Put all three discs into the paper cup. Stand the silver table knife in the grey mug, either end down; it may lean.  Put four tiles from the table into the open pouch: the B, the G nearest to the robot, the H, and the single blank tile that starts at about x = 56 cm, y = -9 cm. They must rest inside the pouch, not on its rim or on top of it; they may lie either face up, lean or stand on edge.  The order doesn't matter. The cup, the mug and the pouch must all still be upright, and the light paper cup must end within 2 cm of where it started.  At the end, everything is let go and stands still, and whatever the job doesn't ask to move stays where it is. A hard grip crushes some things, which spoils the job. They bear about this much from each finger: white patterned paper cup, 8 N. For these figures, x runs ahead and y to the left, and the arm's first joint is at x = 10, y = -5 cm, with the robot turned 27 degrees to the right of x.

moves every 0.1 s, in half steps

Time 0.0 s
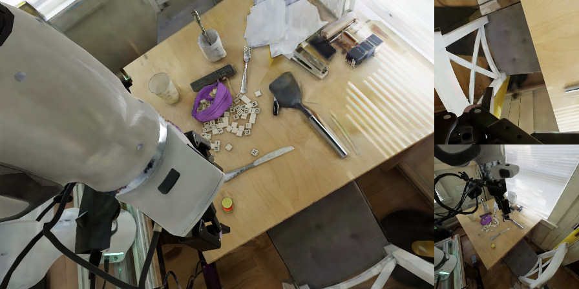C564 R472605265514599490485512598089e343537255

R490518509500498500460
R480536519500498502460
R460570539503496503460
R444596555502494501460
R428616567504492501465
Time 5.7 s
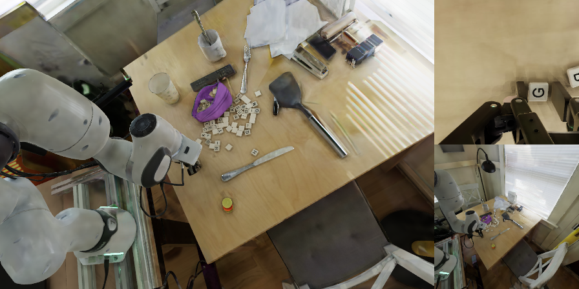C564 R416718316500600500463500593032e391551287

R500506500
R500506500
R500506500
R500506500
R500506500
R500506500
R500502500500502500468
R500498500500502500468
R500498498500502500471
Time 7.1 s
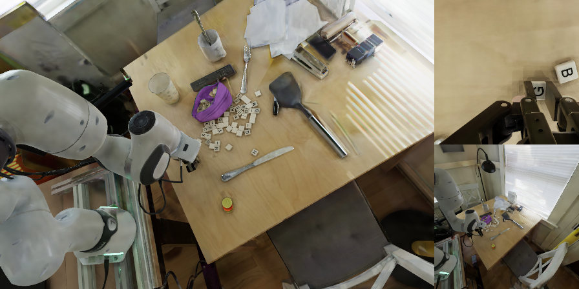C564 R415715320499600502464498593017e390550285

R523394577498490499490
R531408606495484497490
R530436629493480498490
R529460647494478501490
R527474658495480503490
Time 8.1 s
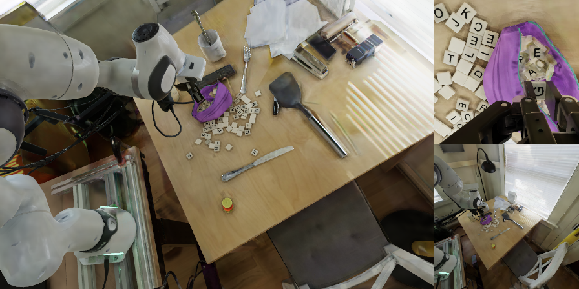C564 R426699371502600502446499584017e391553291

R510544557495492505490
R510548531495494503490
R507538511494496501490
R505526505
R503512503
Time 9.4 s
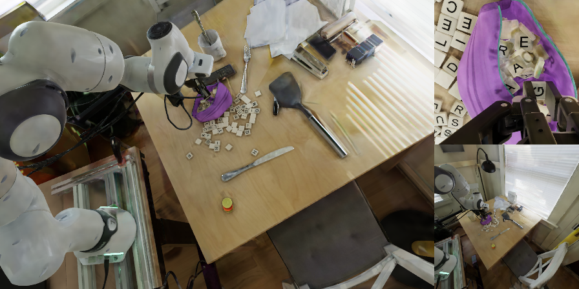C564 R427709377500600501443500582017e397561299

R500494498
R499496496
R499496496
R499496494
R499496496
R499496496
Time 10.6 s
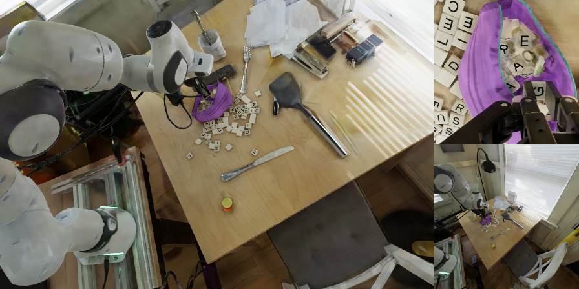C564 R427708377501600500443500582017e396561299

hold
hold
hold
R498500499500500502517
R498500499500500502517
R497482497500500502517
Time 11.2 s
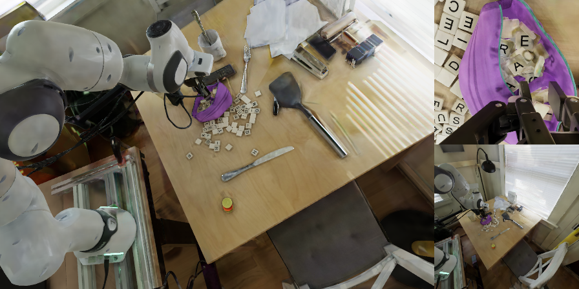C564 R427708377501600500443501582029e396560298

R497464497500500502509
R485446465
R473436433500494502500
R457452385500490502500
R446472349500486502500
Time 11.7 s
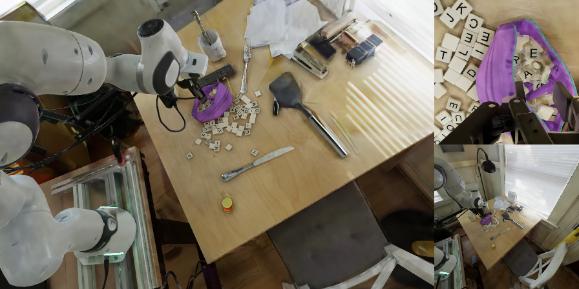C564 R424701368500600498442501581034e391554292

R439488332502484501500
R434496327506484500500
R435498329506484499500
R435496333508484498500
R445516355507484496500
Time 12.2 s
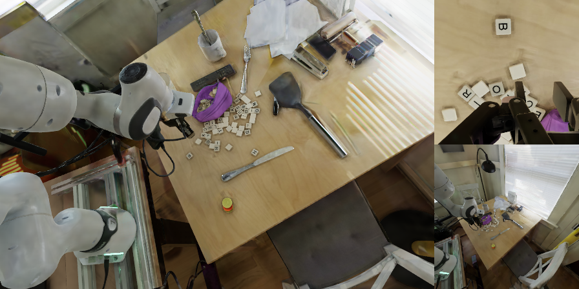C564 R413703337498600497436501577034e383545281

R457536377507486496500
R472552422507488496500
R484562461508492498500
R491560496508496498500
R494556516506498500500
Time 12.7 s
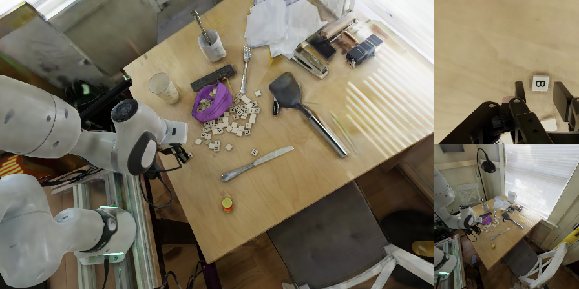C564 R408710321501600498432502573034e383545280

R497548521
R504540526
R508532525
R508526523
R507522521
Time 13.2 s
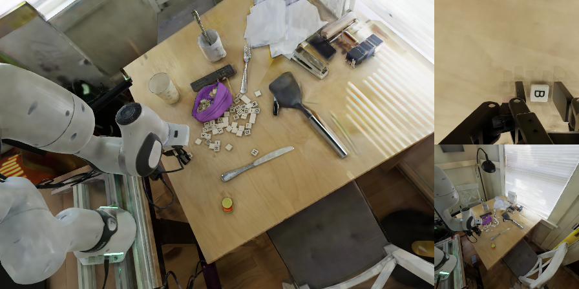C564 R407715321500600498432502573034e387548285

R507520519
R507518519
R505518519
R505518519
R505518519e526518514
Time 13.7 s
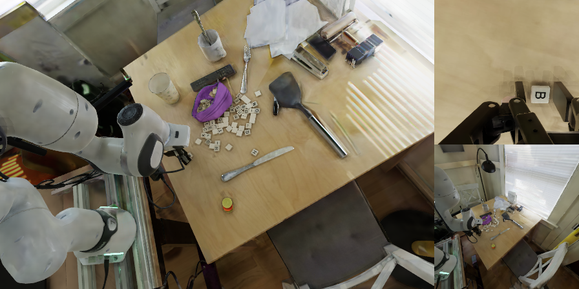C564 R407716321500600498432502573034e387549287

R504516517e526518512
R506514517
R508514515
R508512515
R505512513
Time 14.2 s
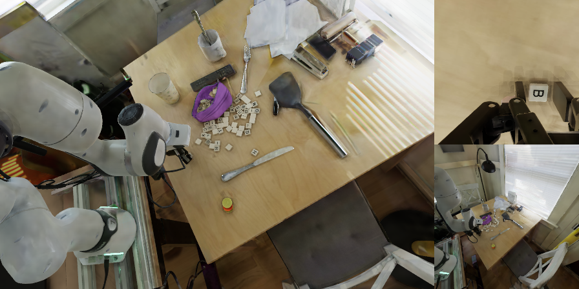C564 R408717323501600499431501573034e389550288

R502510510
R501506506
R499502504
hold
R497496503
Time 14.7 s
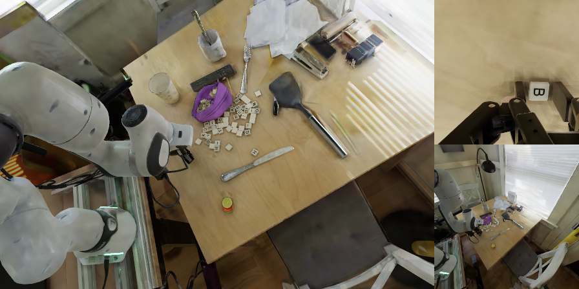C564 R408718324500600500431500573034e391552289

R496494501
R498496500
R500496498
R501496498
R501496498
R501496498
R501496498
R500496498
R500496498
R500496498
R499496496
R499498496
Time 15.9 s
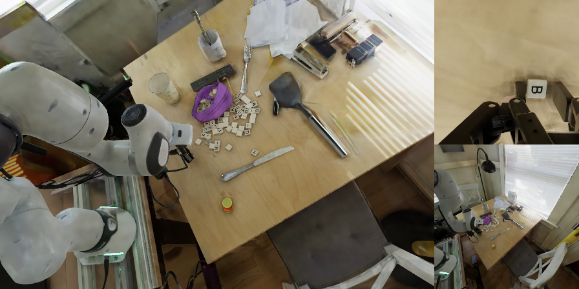C564 R408718324500600500431500573034e391551288

R497498495
R497500495
R497500497
hold
hold
hold
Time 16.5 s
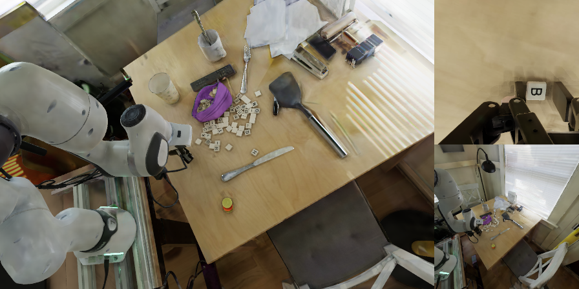C564 R408718324500600500431500573034e391551288

R501500498500500500466
R501500498500500500466
R501500498500500500469
R502500500500500500479
R502500500500500500483
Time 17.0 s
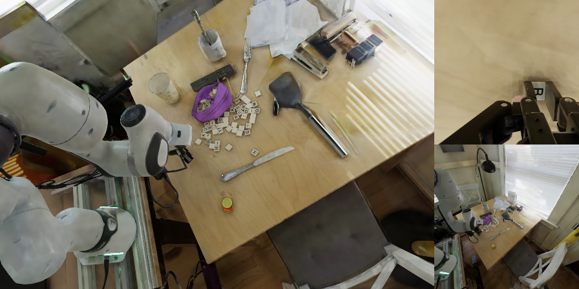C564 R408718324500600500431500573017e390551287

R502500500500500500483
R502500500500500500483
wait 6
R500480500
R500460500
R507424519
R515394533500500502490
R530402577
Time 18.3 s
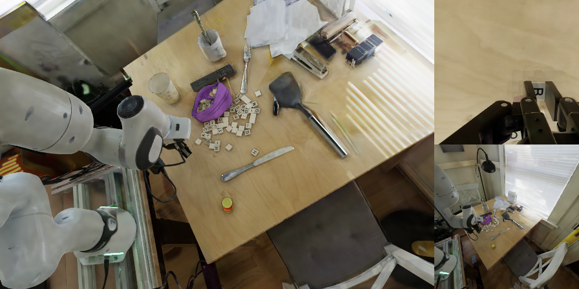C564 R409710328498600500432499573017e388547281

R543420613499498504490e468480481
R549446646500496506490
R553470672502498510490
R555488686505498513490
R552504693504500517490
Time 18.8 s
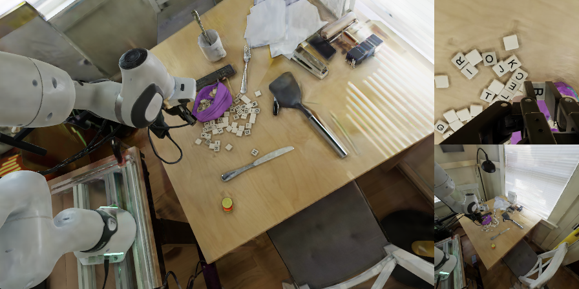C564 R419697350499600499430500571017e385546280

R550516692505502519490
R548522690505502519490
R538542660504504517490
R528560629501504514490
R518572588501504512490
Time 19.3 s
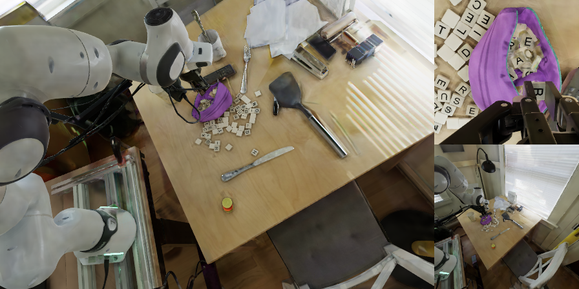C564 R427697375492600501429494570017e398556289

R511576559500504508490
R508568539499504504490
R507558527
R506546523
R503538522
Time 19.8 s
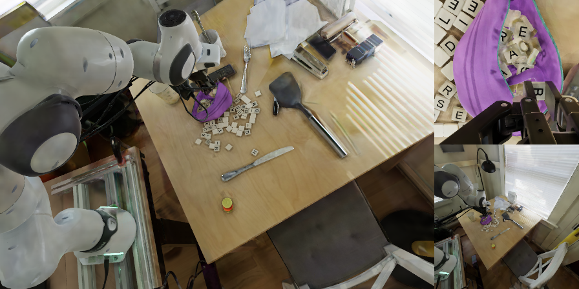C564 R428704379489599500429492570017e403563294

R503532522
R503528520
R503526520
R503526520
R502526518
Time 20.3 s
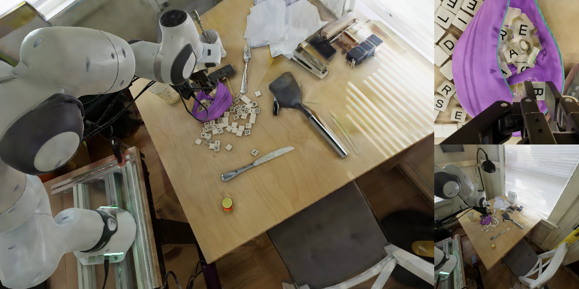C564 R428705380489599500430492571017e403564294

R500524518
R500518515
R502510510
R503502505
R504498501
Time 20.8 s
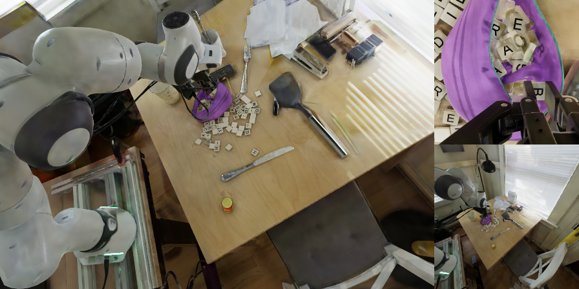C564 R428708382489599501431492572017e404566297

R501496498
R500496498
R497496497
R497496497
R497496497
R497496497
R497496497
R497496497
R497496497
R497496497
R497496497
R497496497
R497496497
R497498497
hold
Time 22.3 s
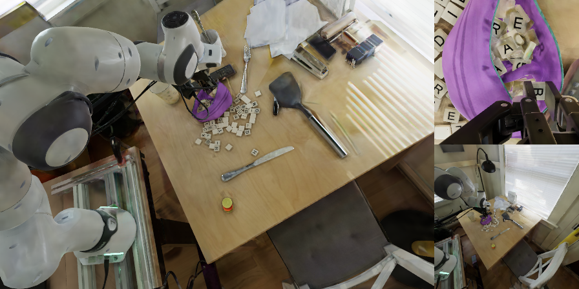C564 R428708382490599501431492572017e404566297

hold
hold
hold
hold
R502500500500500500517
R502500500500500500517
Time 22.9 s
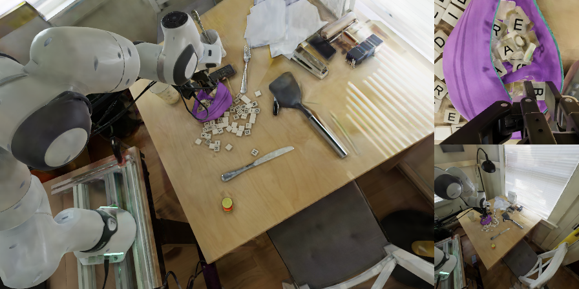C564 R428708382490599501431492572021e404565296

R502482500500500500517
R502462500500500500509
R512448464
R519442427500500498500
R531458377497500497500
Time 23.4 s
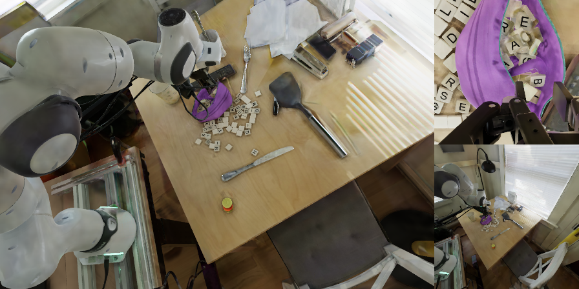C564 R431702378492600502431493572034e402562292

R537474344497498495500
R540488329499498494500
R537496328500496494500
R538500330500496492500
R540500331500496490500
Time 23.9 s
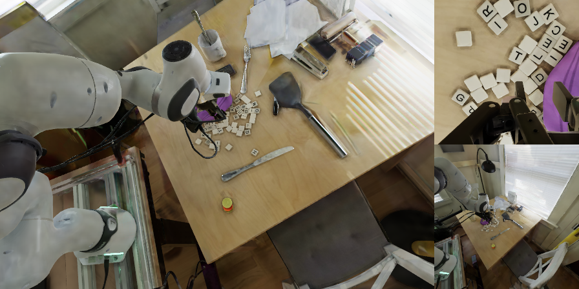C564 R439702348495600500431497572034e399553279

R538522354500496490500
R533542376500496492500
R521558420500496494500
R512568458501494498500
R508562490
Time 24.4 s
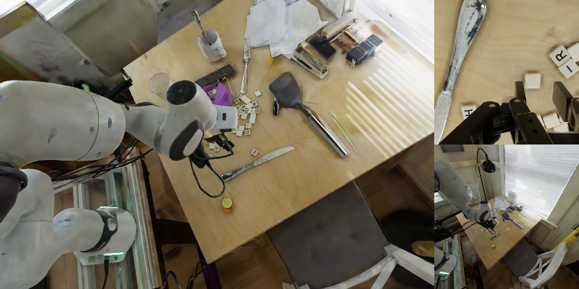C564 R444709326500600499430500571034e399552274

R506558509
R506548517
R511538518
R517530518
R518526516
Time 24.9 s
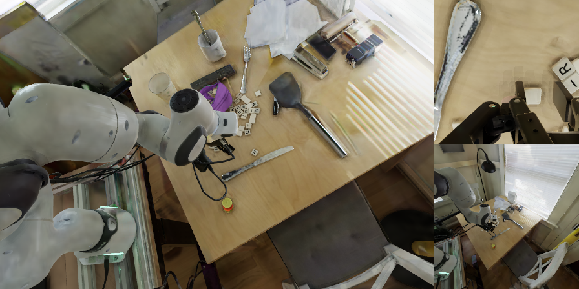C564 R442714326499600500429499570034e403555276

R520522514
R520522514
R518520514
R518520514
R518520514
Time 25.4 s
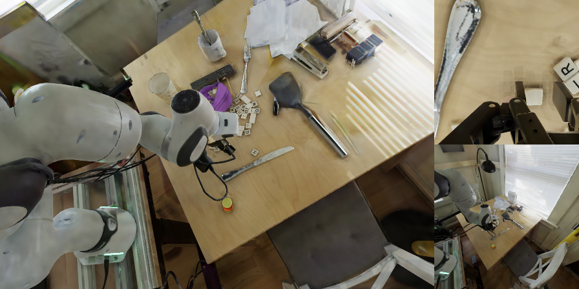C564 R443715326499600500429499570034e404556277

R517520512
R517518512
R517518512
R518516514
R516516515
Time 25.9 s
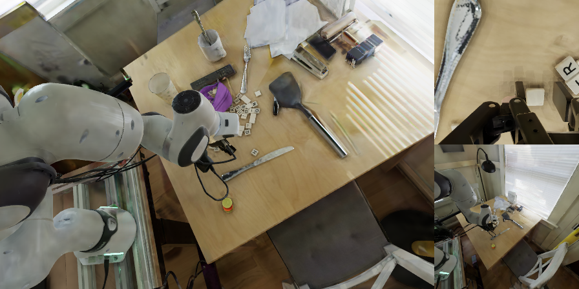C564 R443716327499600500429499570034e405556277

R514514513
R508512508
R505508505
hold
hold
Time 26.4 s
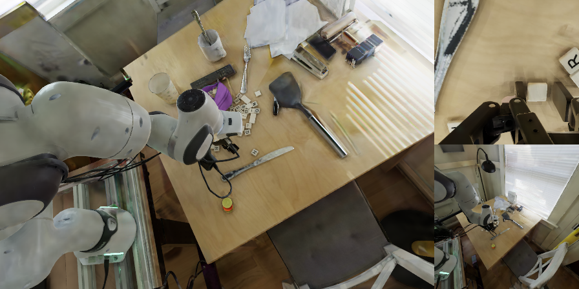C564 R445719328499600500429499570034e406559279

R500496498
R497494497
R497494497
R497494497
R497494497
R497494497
R497494497
R497494497
R497496497
R497496497
R497496497
R497498497
hold
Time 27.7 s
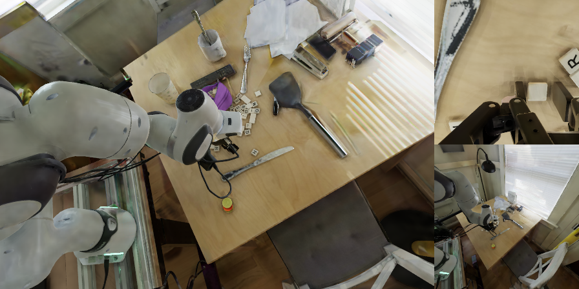C564 R445718328500600500429500570034e406558279

hold
hold
hold
hold
R502500501500502500466
R500500502500502500466
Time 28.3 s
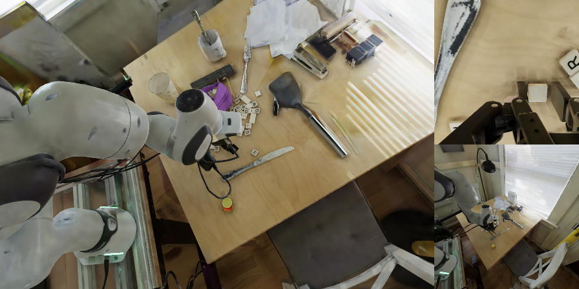C564 R445718328499600500429500570026e406558278

R500500502500500500470
R500500502500500500479
R500500502500500500483
R500500502500500500483
R500500502500500500483
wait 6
R500480502
R500462502
R492424518
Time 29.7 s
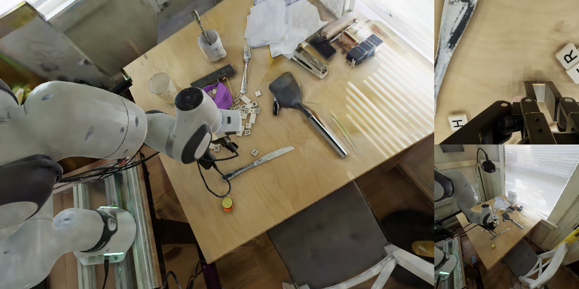C564 R445716330500600501429499571017e404557278

R480396528
R456402563496496501490
R435420595496492501490
R419450619494490501490
R412472635495494503490
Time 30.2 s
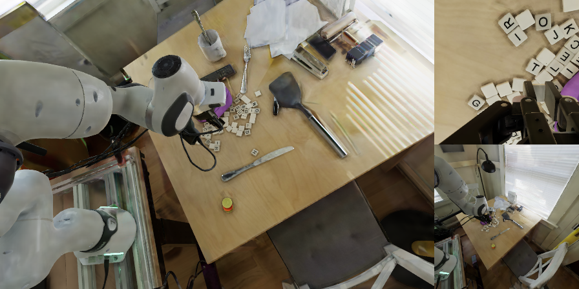C564 R437701346502600502427500569017e395550279

R419484640495496503490
R430490641495496503490
R451514615495498505490
R465538591497498505490
R485556555497500505490
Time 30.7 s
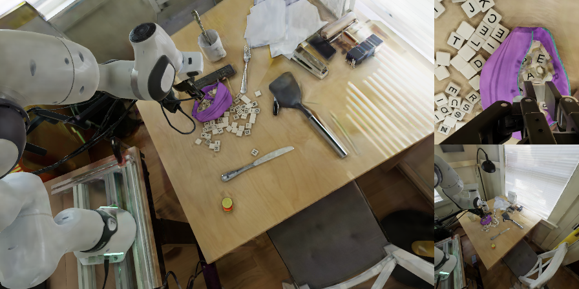C564 R424698369502600502425500566017e392552288

R499566529495500505490
R508560515495500503490
R511550510
R511538510
R507530511
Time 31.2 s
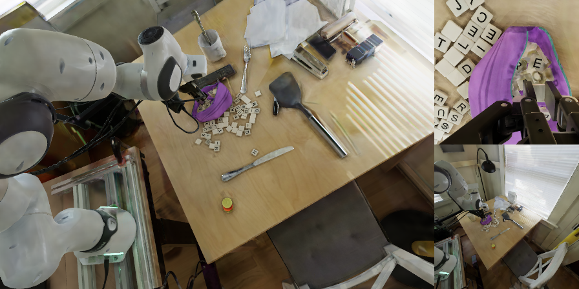C564 R423705370500600500425500566017e397557292

R507524511
R506520509
R506518509
R506516507
R506516507
R506516507
R504516507
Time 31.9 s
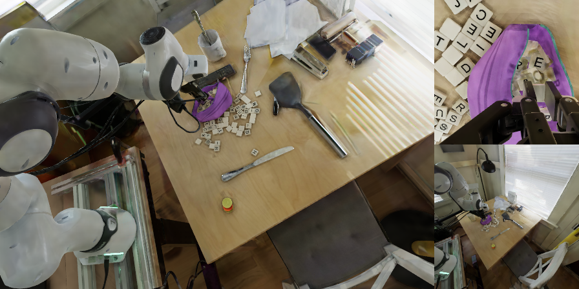C564 R424707371500600500425500566017e398558293

R503512505
R501508504
hold
hold
R500496500
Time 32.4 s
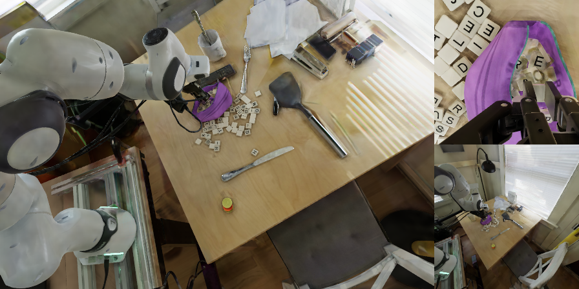C564 R424708372500600500425500566017e399560294

R500496498
R500496498
R500496498
R500496498
R500496498
R500496498
R500496498
R500496498
R500496498
R500496498
R500496498
R499498496
R499498496
R497500497
R497500497
R497500497500500502516
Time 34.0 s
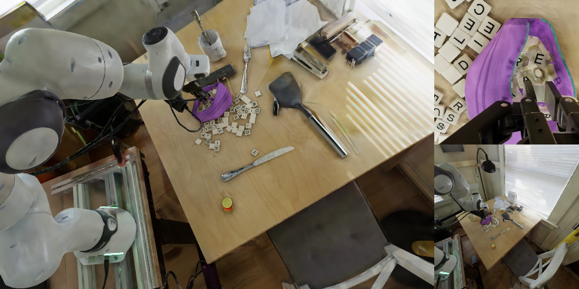C564 R424708372500600500425500566017e398559294

R497500497500500502516
R499480496500500502516
R499458496500500502508
R526446465
R552440429
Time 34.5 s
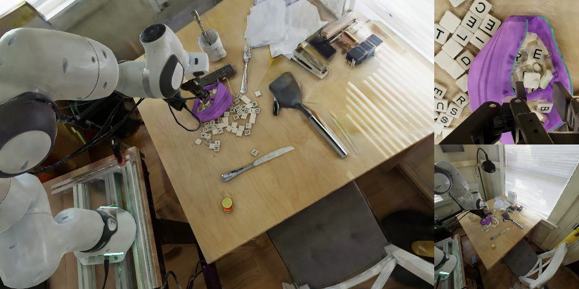C564 R426703371501600501426500567033e398557291

R583458388498496500500
R602478365497494503500
R608494355497492503500
R607502358499492504500
R606504364501492504500
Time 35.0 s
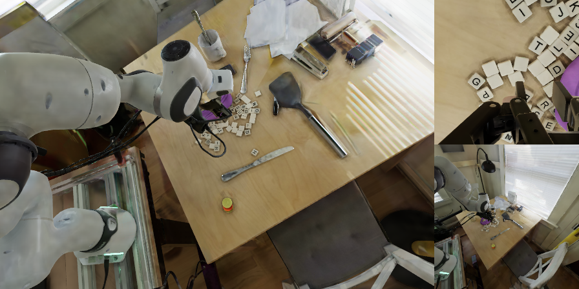C564 R446700346501600499424501565033e398552279

R607504368503492503500
R605518377502492501500
R603530384504492501500
R577556419504494501500
R554578453505494503500
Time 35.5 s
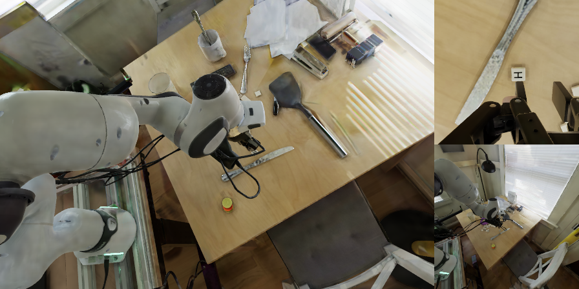C564 R464703321501600498423502564033e403553270

R531586490505494503500
R521582511505494503500
R519566518504494501500
R521552517
R520540516
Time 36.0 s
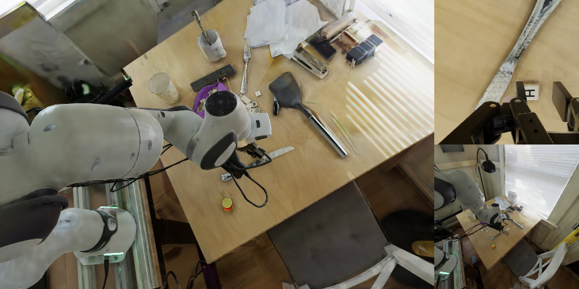C564 R465713320499600500422500563033e410559270

R520532514
R519528512
R519526512
R517524510
R517524510
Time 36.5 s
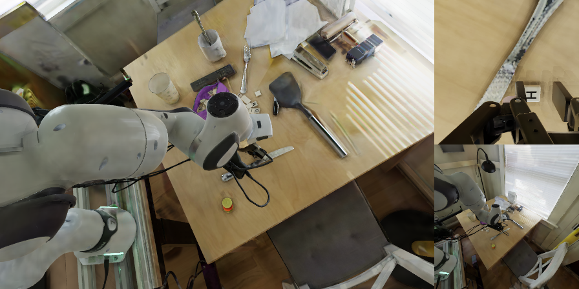C564 R465715320499600500422500562033e411561271

R517524510
R517524510
R517522510
R517520510
R517520510
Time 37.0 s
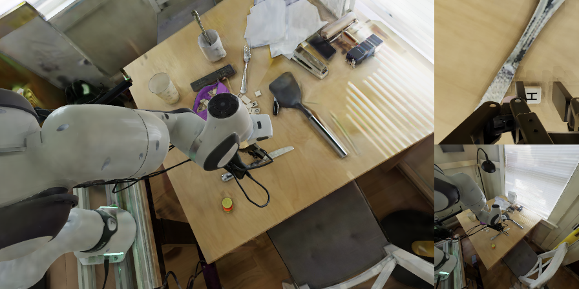C564 R465716320499600500421500562033e412561271

R517518510
R515518509
R510514508
R505508505
hold
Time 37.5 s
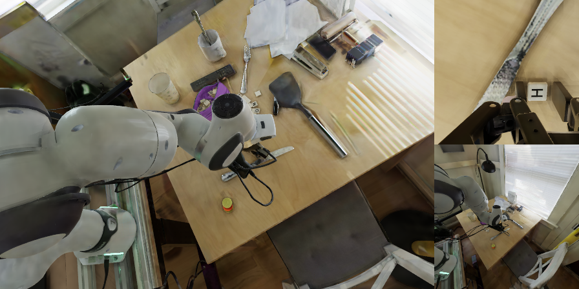C564 R467718322500600500421500562033e414564272

hold
R500494498
R498496499
R497496497
R497496497
R497496497
R497496497
R497496497
R497496497
R497496497
R497496497
R497496497
R497496497
R497496497
R498498499
R498498499
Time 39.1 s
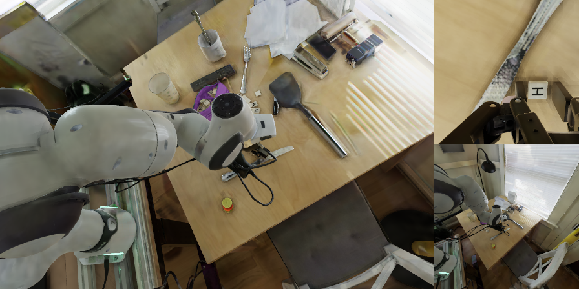C564 R467718322500600500421500562033e414564272

hold
hold
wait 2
R500500500500500500467
R500500500500500500467
R500500500500500500471
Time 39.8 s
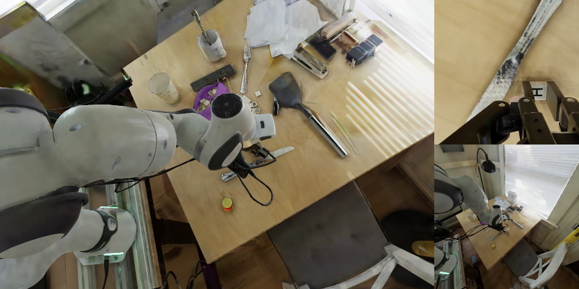C564 R467718321500600500421500562019e413563272

R500500500500500500480
R500500500500500500483
R500500500500500500483
R500500500500500500483
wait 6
R500482500
R500464500
R489428513
R478398526
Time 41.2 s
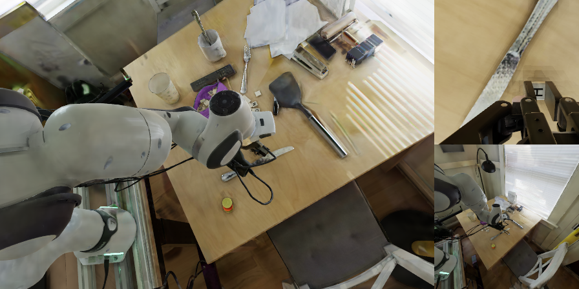C564 R468713323501600501422501562017e411561272

R448404563
R422422592
R401450615
R390474629
R391484634497502505490
